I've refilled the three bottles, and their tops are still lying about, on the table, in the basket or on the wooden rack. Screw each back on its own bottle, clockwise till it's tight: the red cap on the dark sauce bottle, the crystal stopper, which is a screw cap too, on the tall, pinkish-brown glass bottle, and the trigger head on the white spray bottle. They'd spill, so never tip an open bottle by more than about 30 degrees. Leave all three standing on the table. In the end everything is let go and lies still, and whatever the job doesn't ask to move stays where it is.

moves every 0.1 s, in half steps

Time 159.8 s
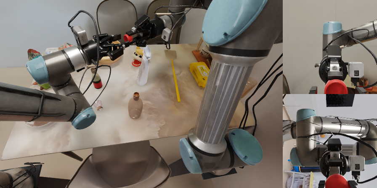C554 R489575370423502437499400499033 L487576368577501563563500423054

R450542507532500468490 L407554445484472505500
R431558512546500455490 L405586455476454507500
R417568515555500445490 L408612467470442510500
R403578519563498437490 L411636479467428512521
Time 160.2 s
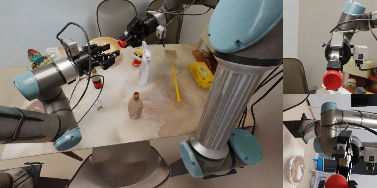C554 R482583371426526438482403482033 L477585363566509575575495434054

R395582522568498432490 L411652485465420514521
R389586524572498428490 L413658489465416514521
R387588526574498428490 L415660489467414514521
R387586526574496428490 L415660489469410514507
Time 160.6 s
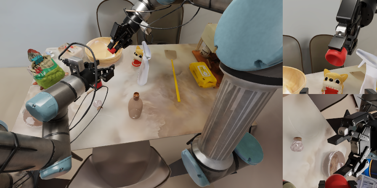C554 R469594373441563449456422455033 L467605362536526589593491465075

R389584528572496428490 L417658488471410514500
R415560525555498447490 L435618489481430511500
R417560523553496447490 L435614489485432511500
R419562522553496447490 L437610491486434509500
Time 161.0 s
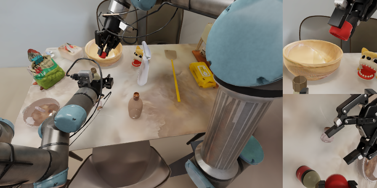C554 R458602375462587467440450437033 L458622361504538592600494498075

R437550517542496458490 L450590495488446507500
R431560518545494451490 L446594509490448507500
R425568518547494447490 L443600523490448507500
R427576518545494449490 L444592543492458506500
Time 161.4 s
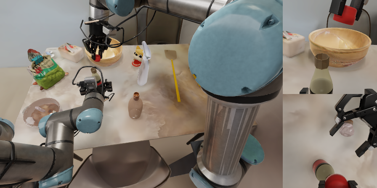C554 R450610377482597484434476428033 L452634362482542589598497521075

R431582516542494454490 L449586557494468504500
R449570513530496466490 L461566554496480504500
R466558508521498477490 L471548550496488502500
R480538505511498487490 L482530535498494502500
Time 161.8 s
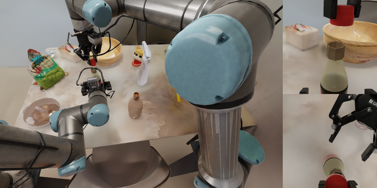C554 R443618379498600498434497425033 L446642368472543586595499531075

R490524503506500494490 L491518523
R494514502 L497510512
R496508502 L498506506
R498504502 L500502504
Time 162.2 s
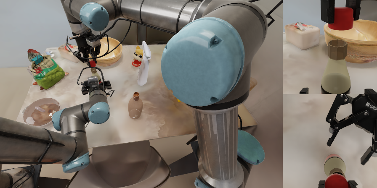C554 R443620379500600500434500425033 L445644370471544585595500532075

R498504502
hold
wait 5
R500500498 L498504502
R500502496 L498510506
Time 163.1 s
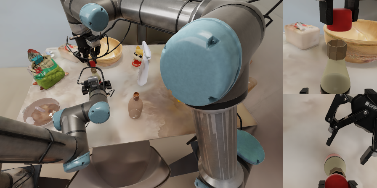C554 R442621379500600500434500425033 L446644370471544585595500532075

R500510494 L493518518
R500516492 L490526529
R502524492 L484534545
R502528492 L481540559
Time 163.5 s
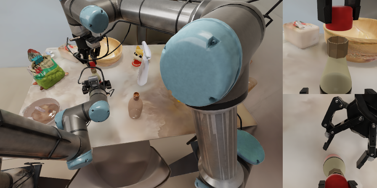C554 R442622379500600500434500425033 L445647373471544585595500532075

R502530494 L479538561
R502534496 L479534559
R502532496 L482526545
R502532498 L488520535
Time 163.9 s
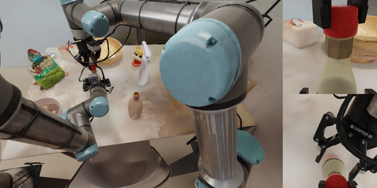C554 R442626378500600500434500425033 L442651380471544585595500532075

R502526498 L493512520
R502520498 L495508512
R500514498 L498504506500500500460
R500508498 L498502502500500500460
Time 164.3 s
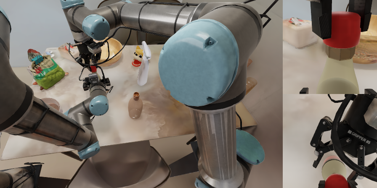C554 R442628378500600500434500425033 L442652382471544585595500532075

R500506498 L500500502500500500460
R502504498
L500496500500500500460
R502502498 L500492500500500500460
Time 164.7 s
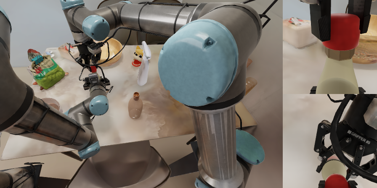C554 R442628378500600500434500425033 L442652382471544585595500532052

R502500498 L500488500500500500460
R502498498 L500484500500500498460
R500496500 L498482500
R500494500 L498482500
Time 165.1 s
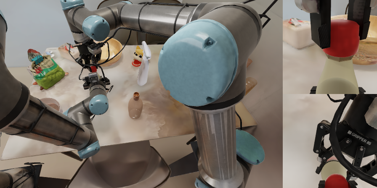C554 R442629378500600500434500425033 L442651382471544585595500532052

R500494500 L498484500
R500494500 L498486500
L498488500
L498490500
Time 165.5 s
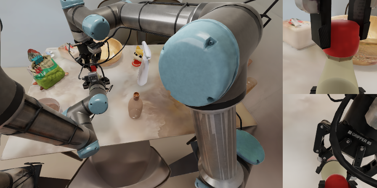C554 R442628378500600500434500425033 L442650382472545585595500532052

L498492500
L498492502
L498492502
L498494502
L500494502
R502504500 L500496500
R502504500 L500496500
R502504500
R502504500
R502504502
R502504502
R502504502
R502504502
R502506500
R502508500500486498490
R502510502500470498490
